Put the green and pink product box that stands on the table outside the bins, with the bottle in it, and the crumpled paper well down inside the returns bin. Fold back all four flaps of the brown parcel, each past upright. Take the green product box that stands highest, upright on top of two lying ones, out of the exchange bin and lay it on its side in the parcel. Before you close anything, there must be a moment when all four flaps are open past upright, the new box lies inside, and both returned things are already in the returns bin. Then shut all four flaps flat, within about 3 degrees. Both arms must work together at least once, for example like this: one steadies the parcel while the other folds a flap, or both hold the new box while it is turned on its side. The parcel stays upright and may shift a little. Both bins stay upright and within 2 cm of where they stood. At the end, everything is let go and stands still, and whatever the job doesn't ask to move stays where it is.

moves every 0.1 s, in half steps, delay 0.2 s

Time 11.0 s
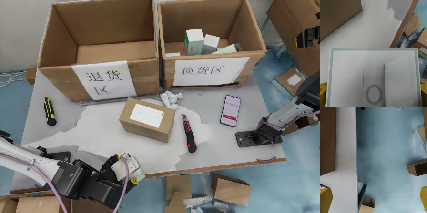C564 R646644388496589545599499510094 L470677274546583532556501417069

L502318556531500460490
L494354556527498468490
L491356564529498468490
L495354568531498468490
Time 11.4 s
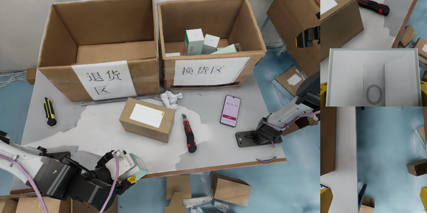C564 R646644388496589545599499510094 L471660276556575536554500416069

L498336580533498462490
L499356568527496466490
L496344574527496460490
L496338576527496460490
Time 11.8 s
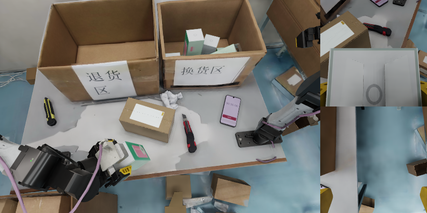C564 R646644388496589545599499510094 L470646282564565541551503414069

L499368564523496466490
L492354580523492462490
L485346589523492460490
L486368575519494465490
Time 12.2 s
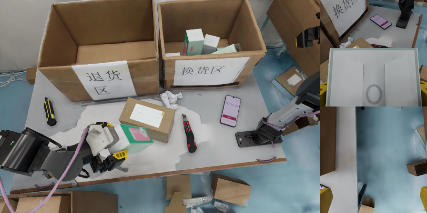C564 R646644388496589545599499510094 L470632290571554545551505414069

L480358585517494461490
L477356591517496461490
L474348608517496459490
L478368581515496463490
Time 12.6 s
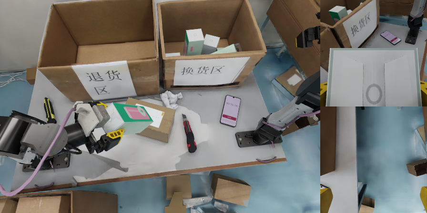C564 R646644388496589545599499510094 L467620303573544552555508417069

L476362574517500461490
L474360578519502461490
L468350600521500457490
L470364576519498461490
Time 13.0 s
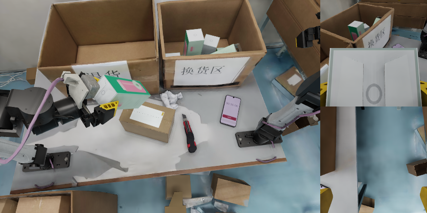C564 R646644388496589545599499510094 L464610318573536558559508420069

L474378556519502463490
L474390546517504467490
L470394558516502469490
L468396552516498469490
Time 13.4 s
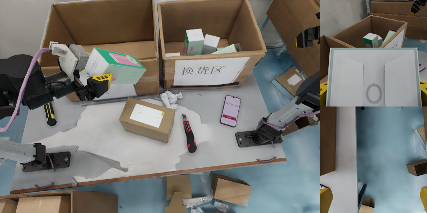C564 R646644388496589545599499510094 L460602333573528563564506423069

L468402550518496471490
L470414554516496475490
L463420567516494477490
L468420558518494477490
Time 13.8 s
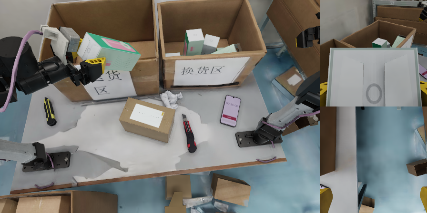C564 R646644388496589545599499510094 L455599343570525566568505426069

L470424554518494479490
L474424556518496479490
L469422568520494479490
L472422558520494479490
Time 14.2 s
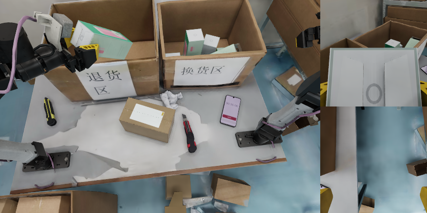C564 R646644388496589545599499510094 L449598354566525571573504432069

L472420554522494480490
L472418556524494480490
L463414569524492480490
L468416558523492482490
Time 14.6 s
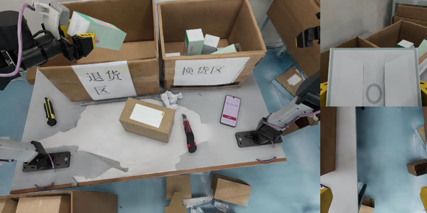C564 R646644388496589545599499510094 L443599364560526575578503437069

L474424558523494484490
L477434558521496488490
L474440572519494489490
L477438558519494489490
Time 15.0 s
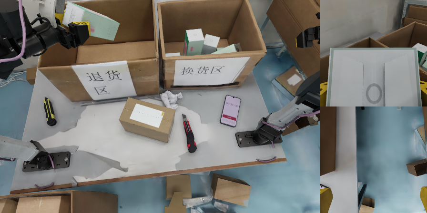C564 R646644388496589545599499510094 L438599375555526580582502443069

L488460549515496493490
L501478540508500497490
L504496548502502500490
L503488542
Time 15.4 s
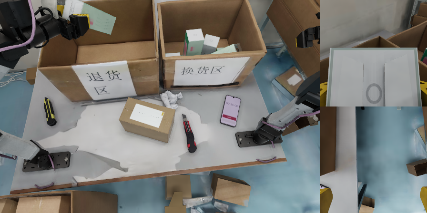C564 R646644388496589545599499510094 L435601385549529582585501448069

L505500540500500502490
L509504537498502504490
L513510541496502504490
L507500535500502502490
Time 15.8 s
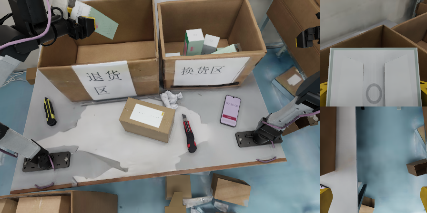C564 R646644388496589545599499510094 L436610392546539579586501449069

L507512537498500504490
L509514539496500504490
L510518547494500506490
L507508543
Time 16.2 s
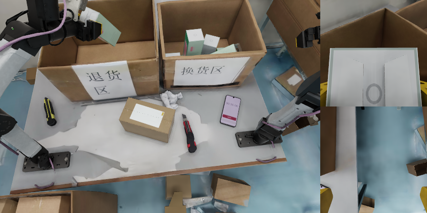C564 R646644388496589545599499510094 L438620397543550575586502449069

L505518538496500504490
L505526537492500505490
L511532541492500505490
L507522537496502504490
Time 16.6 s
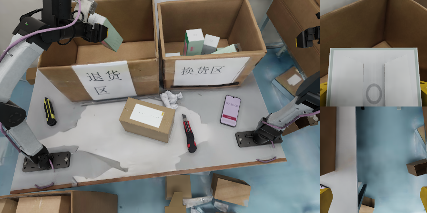C564 R646644388496589545599499510094 L439630402539560570586502450069

L504532532492500505490
L504534530492500505490
L507540535490500505490
L504530528494502504490
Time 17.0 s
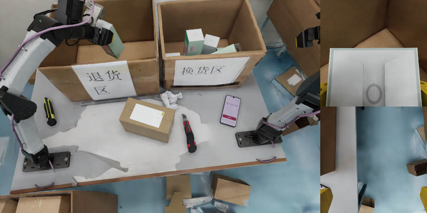C564 R646644388496589545599499510094 L441641406535569563587502450069

L504538528492502503490
L502544526490500505490
L506550531488502505490
L504538526492502503490
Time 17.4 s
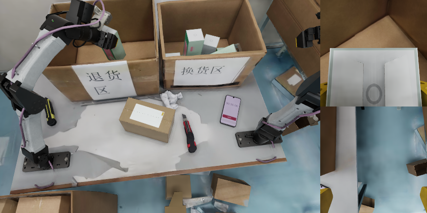C564 R646644388496589545599499510094 L442651408530577556587503450069

L502540522492502503490
L499534518494502502490
L500526520496502500490
L500522520498502500490
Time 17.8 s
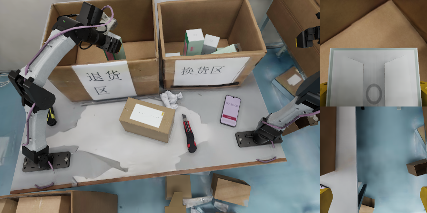C564 R646644388496589545599499510094 L443662411526583549586503450069

L500516520
L501510518
L501506516504502496490
L499506516506502496490
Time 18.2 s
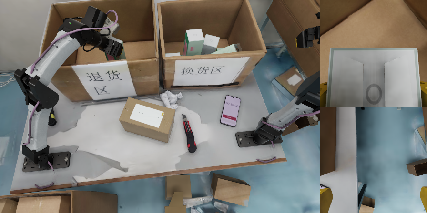C564 R646644388496589545599499510094 L444668411524586546586503450069

L501498518508502495490
L501494518509502493490
L499500514506502494490
L499500512504502496490
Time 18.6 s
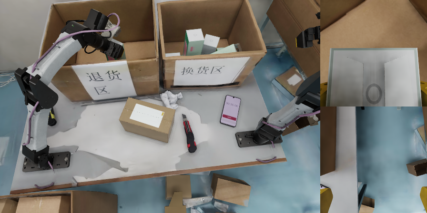C564 R646644388496589545599499510094 L444672412524586545586503450069

L497500510
L497500510
L497500510
L497498508
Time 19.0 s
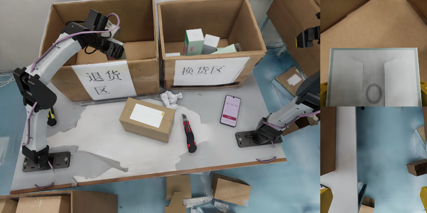C564 R646644388496589545599499510094 L444672412524585546587503450069

L497500508
L497500508
L497500508
L497500508
L497500508
L497500508
L498500506
L498498506
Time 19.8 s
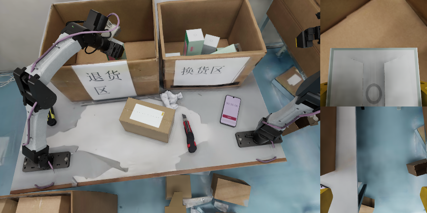C564 R646644388496589545599499510094 L444672413525585547586502450069

L500498504
L498498504
L498498504
L498498504
L498498504
L498498504
L498498504
L500498504
hold
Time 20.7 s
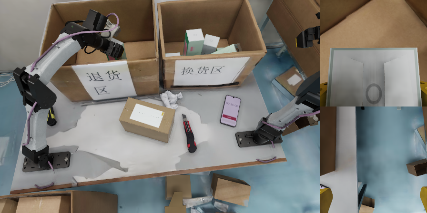C564 R646644388496589545599499510094 L444672413526585546586502449069

hold
L500498502502500498526
L500498502502500498526
L500500502502500500520
L498498496
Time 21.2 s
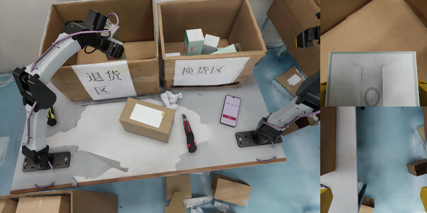C564 R646644388496589545599499510094 L444672414526584547586502449083

L499498492
L497500490
L493472481
L488444473
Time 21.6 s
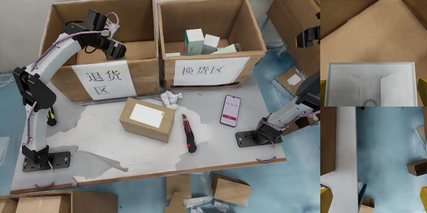C564 R646644388496589545599499510094 L444672415527583548586502449093

L485416465
L485430465
L481446454494500504500
L478470444488500505500
L477452438492500503500
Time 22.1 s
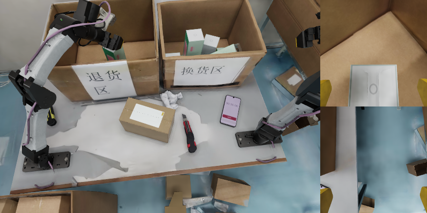C564 R646644388496589545599499510094 L443657414530579554586502449093

L482440444
L484414443506502496500
L485404439511502493500
L483404433511502493500
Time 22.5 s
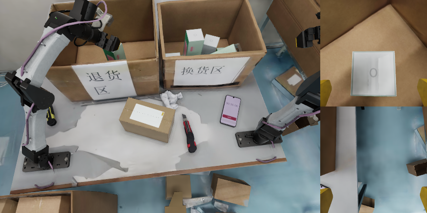C564 R646644388496589545599499510094 L441653409528581551586502449093

L486426443508502495500
R475486492506500500500 L494432445509504493500
R451474482510500499500 L498442444508506495500
R430460473516502497500 L499434440510508495500
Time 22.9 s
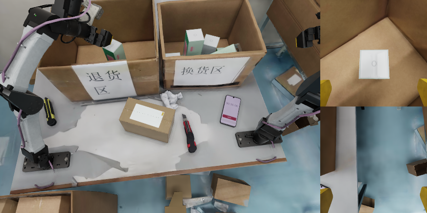C564 R646644388496589545600499510094 L437639403532575557586502449093

R440458475516502497500 L500438448510506495500
R442460472518504497500 L507440440512514495500
R444468472518506501500 L511452433514520499500
R432472467518504503500 L518458423514526501500
